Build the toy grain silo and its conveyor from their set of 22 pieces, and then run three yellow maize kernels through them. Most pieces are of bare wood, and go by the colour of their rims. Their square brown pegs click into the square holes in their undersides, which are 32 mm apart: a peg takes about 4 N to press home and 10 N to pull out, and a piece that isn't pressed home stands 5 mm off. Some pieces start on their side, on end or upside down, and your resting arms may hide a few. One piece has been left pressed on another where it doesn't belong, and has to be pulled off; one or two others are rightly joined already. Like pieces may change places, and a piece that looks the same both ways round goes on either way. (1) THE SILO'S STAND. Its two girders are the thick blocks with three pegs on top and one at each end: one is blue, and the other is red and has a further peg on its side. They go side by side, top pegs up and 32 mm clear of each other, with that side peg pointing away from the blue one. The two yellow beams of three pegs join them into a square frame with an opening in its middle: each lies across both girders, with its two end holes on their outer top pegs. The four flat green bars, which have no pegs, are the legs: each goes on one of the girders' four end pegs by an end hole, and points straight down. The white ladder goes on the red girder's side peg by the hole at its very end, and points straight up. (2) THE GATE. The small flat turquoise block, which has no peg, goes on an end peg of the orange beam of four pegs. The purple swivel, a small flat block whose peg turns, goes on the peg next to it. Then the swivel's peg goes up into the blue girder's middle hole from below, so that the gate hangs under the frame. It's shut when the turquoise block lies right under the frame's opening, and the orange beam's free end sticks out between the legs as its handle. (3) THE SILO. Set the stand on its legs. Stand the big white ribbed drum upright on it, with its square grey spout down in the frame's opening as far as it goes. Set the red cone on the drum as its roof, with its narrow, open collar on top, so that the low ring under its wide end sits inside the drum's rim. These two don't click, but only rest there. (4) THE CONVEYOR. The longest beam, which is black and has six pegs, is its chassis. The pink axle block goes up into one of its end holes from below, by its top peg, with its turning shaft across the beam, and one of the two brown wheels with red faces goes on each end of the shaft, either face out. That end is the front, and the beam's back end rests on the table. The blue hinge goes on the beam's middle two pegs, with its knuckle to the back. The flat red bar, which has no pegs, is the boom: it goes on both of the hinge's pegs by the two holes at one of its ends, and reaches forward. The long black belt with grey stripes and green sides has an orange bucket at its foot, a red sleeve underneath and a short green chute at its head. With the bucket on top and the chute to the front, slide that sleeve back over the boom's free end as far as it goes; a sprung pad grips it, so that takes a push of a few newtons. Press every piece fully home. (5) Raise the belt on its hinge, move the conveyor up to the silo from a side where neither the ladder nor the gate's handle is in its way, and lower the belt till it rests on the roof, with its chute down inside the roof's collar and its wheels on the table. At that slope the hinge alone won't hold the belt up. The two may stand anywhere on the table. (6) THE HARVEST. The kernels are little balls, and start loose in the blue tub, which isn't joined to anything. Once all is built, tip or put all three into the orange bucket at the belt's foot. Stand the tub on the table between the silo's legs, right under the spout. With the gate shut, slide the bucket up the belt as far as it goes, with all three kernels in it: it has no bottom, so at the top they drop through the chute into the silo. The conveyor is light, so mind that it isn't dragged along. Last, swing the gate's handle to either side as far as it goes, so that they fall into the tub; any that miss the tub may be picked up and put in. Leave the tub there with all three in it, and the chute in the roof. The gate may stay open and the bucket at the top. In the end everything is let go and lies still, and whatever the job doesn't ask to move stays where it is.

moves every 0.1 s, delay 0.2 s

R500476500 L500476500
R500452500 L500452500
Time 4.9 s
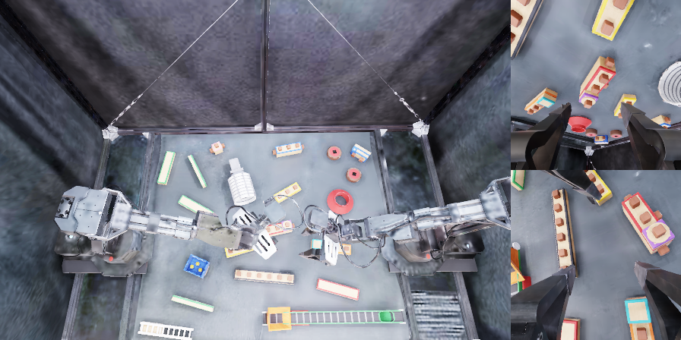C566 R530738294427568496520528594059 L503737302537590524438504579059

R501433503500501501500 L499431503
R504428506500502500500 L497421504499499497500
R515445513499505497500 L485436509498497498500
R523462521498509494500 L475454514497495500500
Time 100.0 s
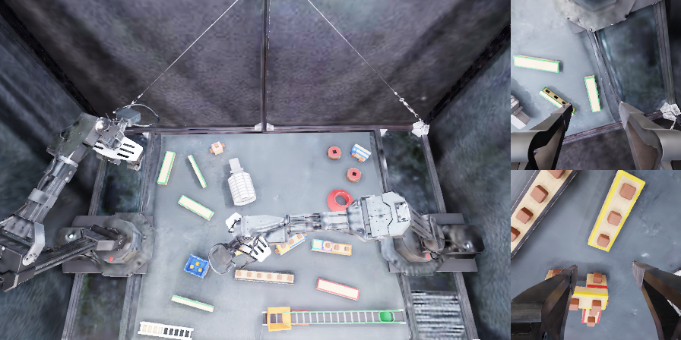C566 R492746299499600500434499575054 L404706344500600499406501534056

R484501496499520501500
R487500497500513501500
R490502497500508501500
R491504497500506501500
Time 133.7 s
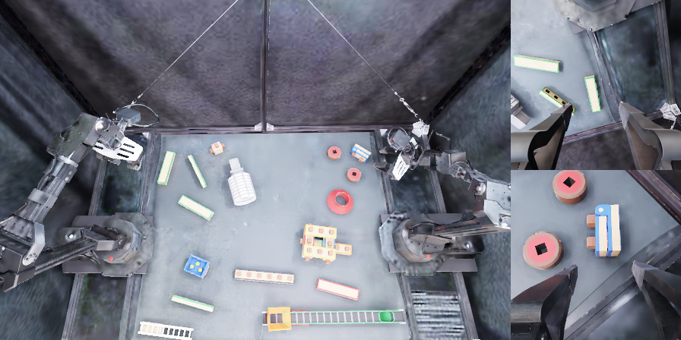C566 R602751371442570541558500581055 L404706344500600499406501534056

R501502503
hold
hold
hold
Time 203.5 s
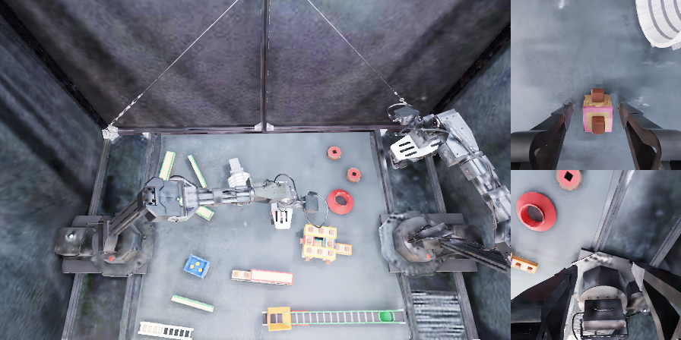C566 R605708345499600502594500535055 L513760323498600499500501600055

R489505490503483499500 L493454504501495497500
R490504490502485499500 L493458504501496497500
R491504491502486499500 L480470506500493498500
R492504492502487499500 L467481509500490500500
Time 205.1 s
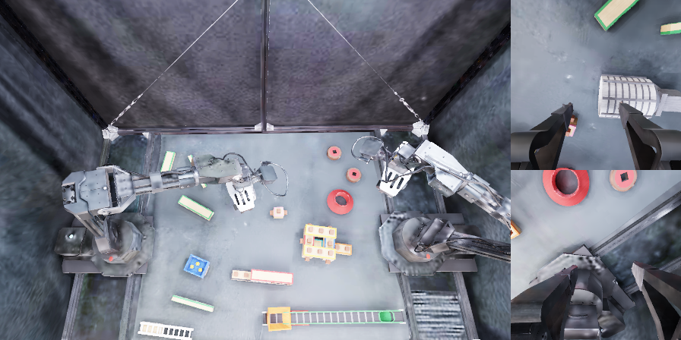C566 R592712334500600510554492584055 L481734328498600499465501594055

R490505490502484498500 L460486512500488500500
R493503493501489499500 L472491510500491500500
R493503494501489499500 L471492508500491500500
R493504493502488499500 L466491507500489501500
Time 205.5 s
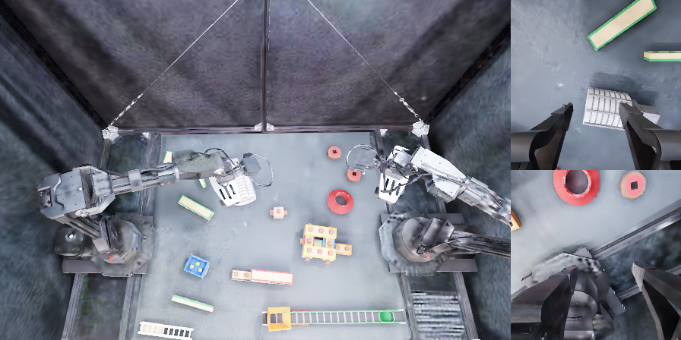C566 R589713332500599512539489591055 L470729331500600499453501588055

R490504491502485499500 L460488510500487501500
R493504493502490499500 L472492508500491501500
R493503494502490499500 L472493507500491501500
R492504493502488498500 L467492508500490501500
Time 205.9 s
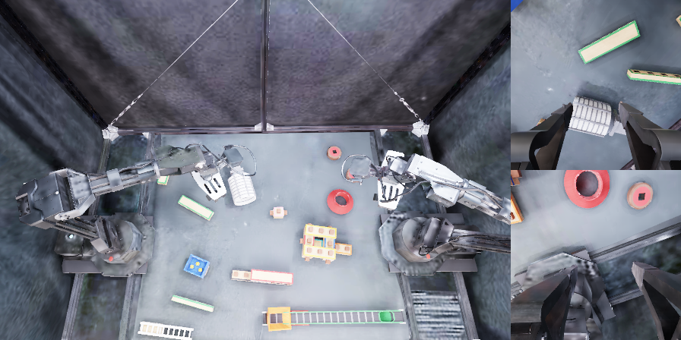C566 R586714329499599514526487596055 L459725333500600499443501582055

R491504491502485498500 L460489511500487501500
R494504494501490499500 L471493508499491501500
R493505494501490498500 L471494507499491502500
R492505494502488498500 L467493507499490502500
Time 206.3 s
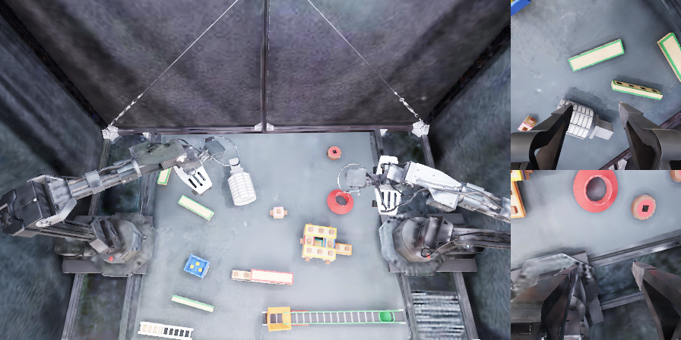C566 R583715327498599516512485598055 L449721335501600499434501575055

R490505491502484498500 L460490509499487502500
R493504494502489498500 L471495507499490502500
R493504494502490498500 L471495507499490502500
R492506493502488498500 L468494507499490502500
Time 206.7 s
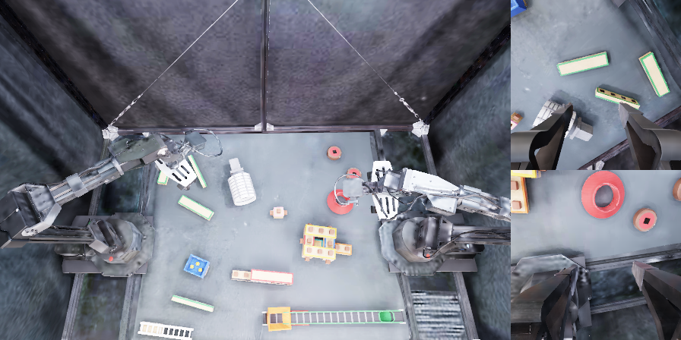C566 R580715325496598517498483598055 L438717337501600499425501566055

R490506491502485498500 L460491509499487502500
R494505494501490498500 L472495507499491502500
R494505494501490498500 L472495506499492502500
R492505493502488498500 L468494507498492502500
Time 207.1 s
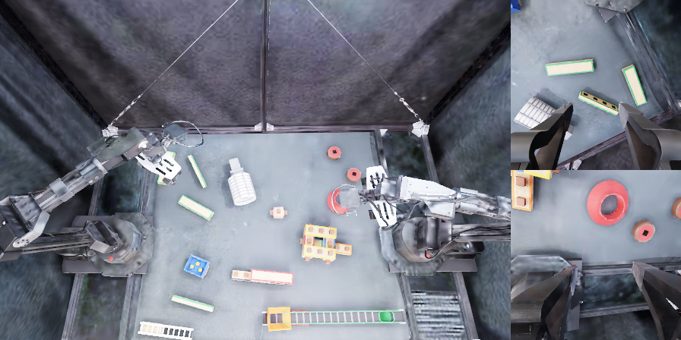C566 R577716322495598519484481597055 L427713339501600500417501556055

R490505491503485498500 L460491509498488502500
R493504493502490499500 L472495507498491502500
R493504494502490499500 L473495506498492502500
R493505494502488498500 L470493507498492502500
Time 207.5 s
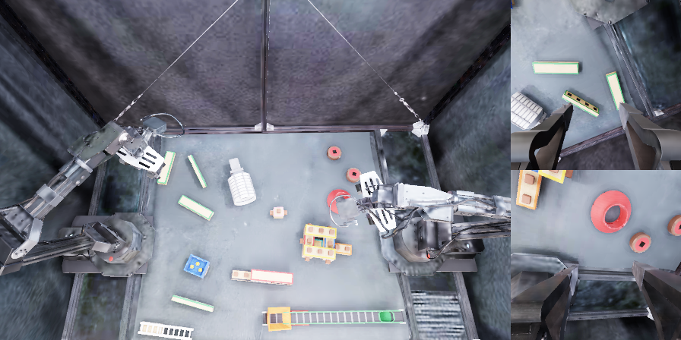C566 R574717320494598520471479593055 L416709341501600500411501546055

R490506491502484498500 L462490510499488501500
R488506488503481497500 L474493508499491501500
R486507487504479497500 L488496506499496501500
R484507486504478497500 L498499504
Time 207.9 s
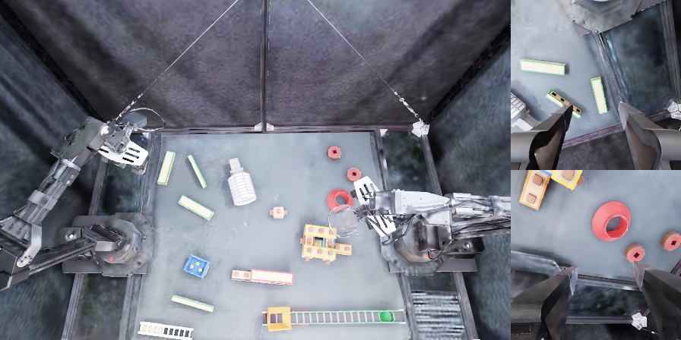C566 R571718317492597521457477587055 L406706342501600499406501535055

R484507486504478498500 L500500504
R485507486504478498500 L500500504
R485507486504477497500 L500500504
R485507486505477497500 L500500503
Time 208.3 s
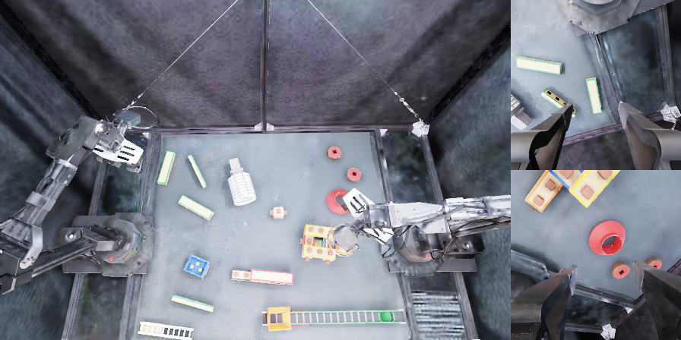C566 R565720312488597523435475571055 L404706342500600499406501533055

R485506486505478498500 L500501502
R484505486505477498500
R484506486505478498500
R484506486505478498500
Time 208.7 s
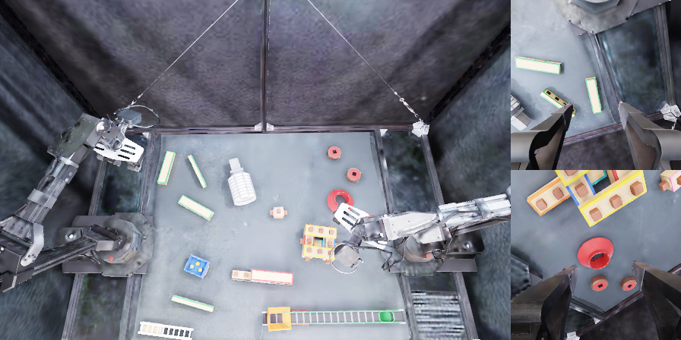C566 R560722307484596525417474549055 L404706343500600498406500534055

R483505485505477499500
R483504485504477499500
R483504486504478499500
R482503486505478499500
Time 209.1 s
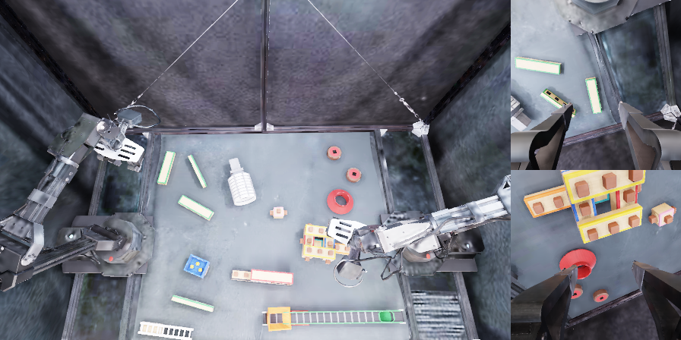C566 R554724302480595526406474522055 L404706343500600498406500534055

R482502485505478500500
R481501485505477500500
R482502484505477500500
R481502484505478500500
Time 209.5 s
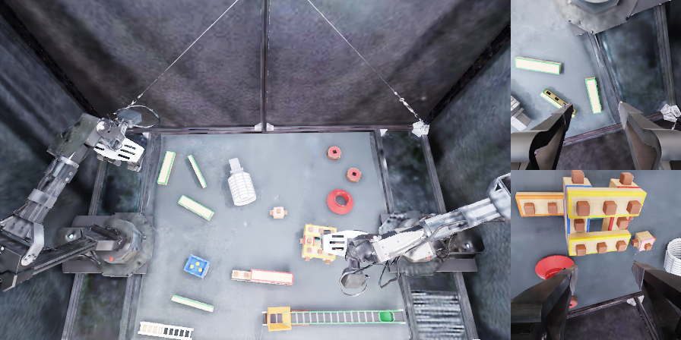C566 R549727297476594525403476494055 L404706343500600498406500534055

R481501484505478500500
R481501484505478501500
R482501485505478500500
R482501484505477501500
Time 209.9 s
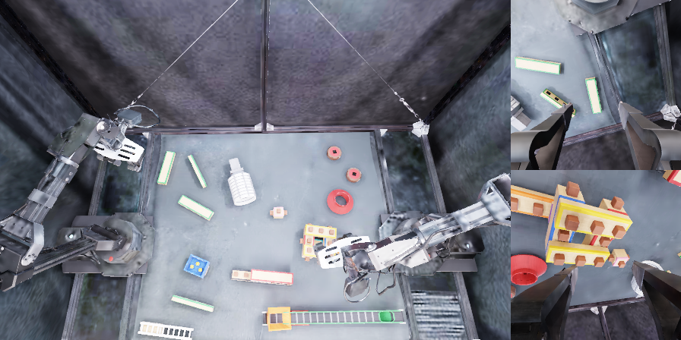C566 R544729293471593524407479470055 L404706343500600498406500534055

R482501485505478501500
R482501484505478501500
R482502484505478500500
R482501484505477501500
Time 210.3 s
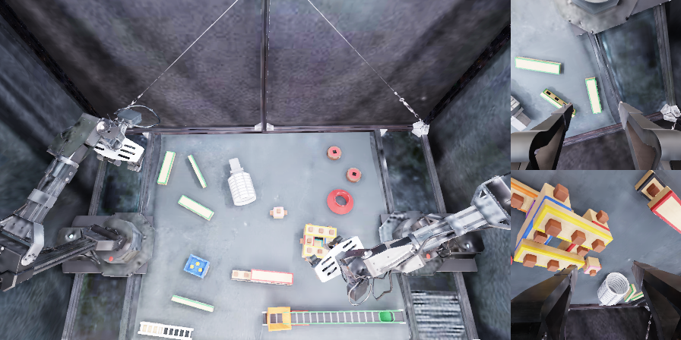C566 R537731287465591521421483442055 L404706343500600498406500534055

R482501484505477501500
R482500484505478502500
R482501484505478502500
R483501484505478502500
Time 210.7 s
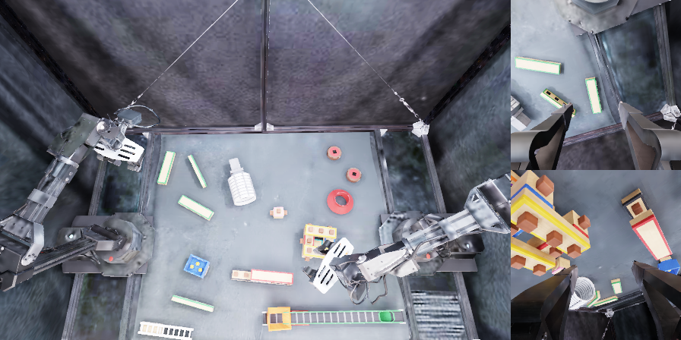C566 R532733281461590517440488421055 L404706343500600498406500534055

R482501484506478502500
R483501484506478502500
R484499485505480502500
R488498489503486502500
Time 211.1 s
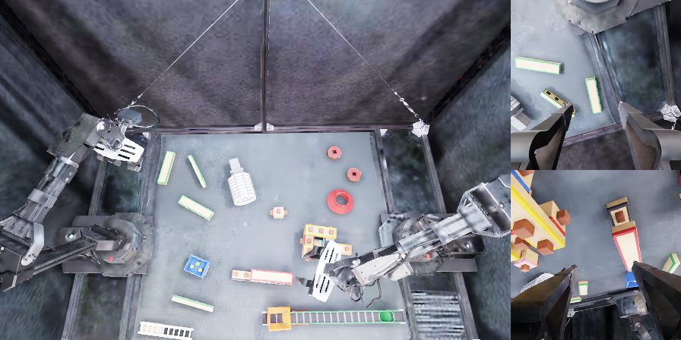C566 R527734276457589512460493408055 L404706343500600498406500534055

R490499491502490501500
R490500494501493501500
R491501495501494501500
R491500496501495502500
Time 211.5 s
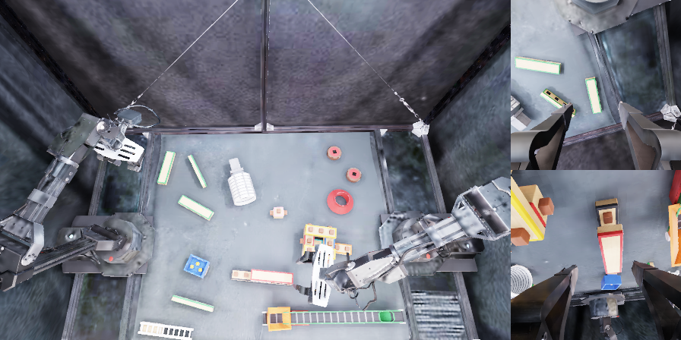C566 R523736272454588508480499402055 L404706343500600498406500534055

R491500497501495502500
R491500498501495502500
R492499499501496502500
R494497500
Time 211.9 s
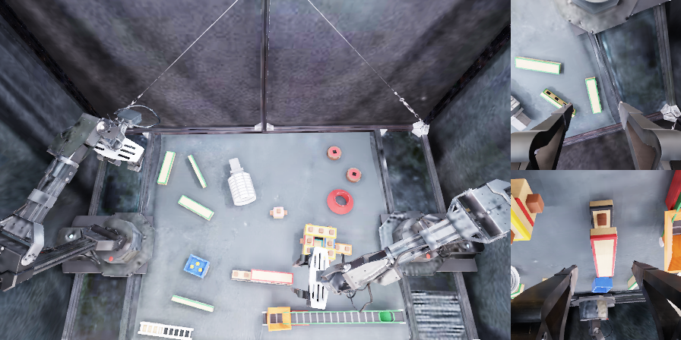C566 R521738270454588506487500401055 L404706343500600498406500534055

R496496502
R496494502
R497495502
R497495502
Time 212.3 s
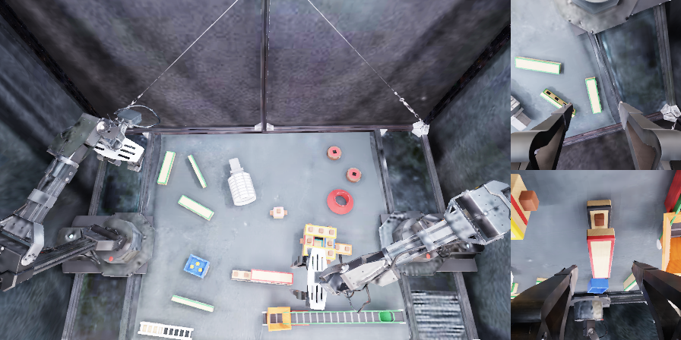C566 R521739269453588506490501401055 L404706343500600498406500534055

R497495502
R498496501
R499496501
R499497500
hold
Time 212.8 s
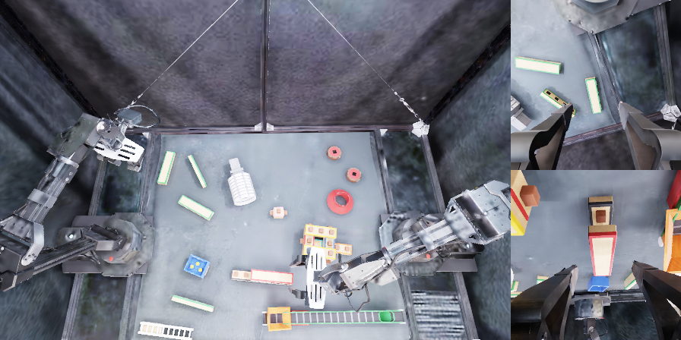C566 R520738269452588506490501401055 L404706343500600498406500534055

hold
hold
R493508500
R487516500
R489516500
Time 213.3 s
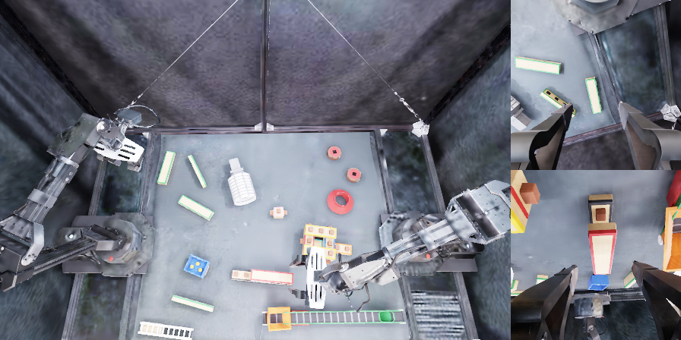C566 R520738269452588506490501401055 L404706343500600498406500534055

R491517501
R492518501
R493518501
R495513501
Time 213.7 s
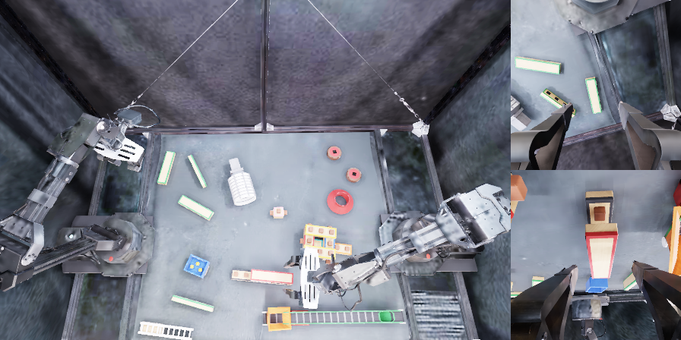C566 R515742269451587505491501400055 L404706343500600498406500534055

R496511500
R497511500
R497512501
R496512501
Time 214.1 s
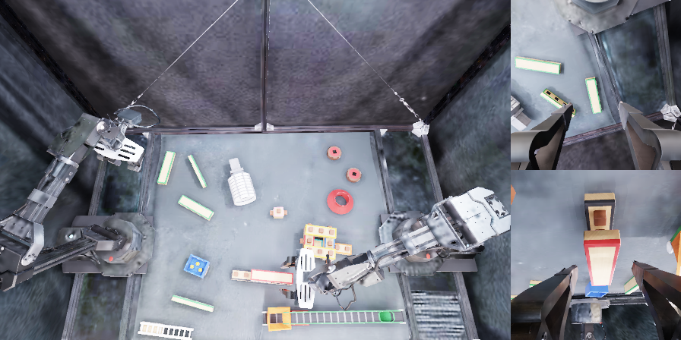C566 R513746269451587505491501400055 L404706343500600498406500534055

R497510500
R500508501
R504507501
R504506502
